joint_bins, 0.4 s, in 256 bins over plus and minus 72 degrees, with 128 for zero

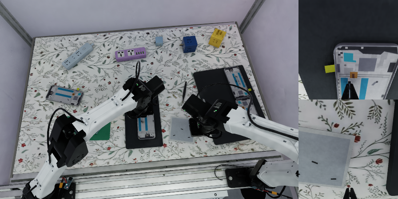R joints 45 93 59 -56 -1 45, 191 -207 51, -1 0 -100, -1 -100 0, 2. L joints -53 141 125 -75 0 -53, 288 24 29, -1 2 -100, 1 -100 -2, 2. Camera 62 1 790, 36 -2 -93, -8 -100 0

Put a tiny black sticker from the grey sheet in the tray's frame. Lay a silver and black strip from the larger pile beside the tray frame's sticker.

128 128 128 128 127 129 5 128 128 128 128 128 128 0
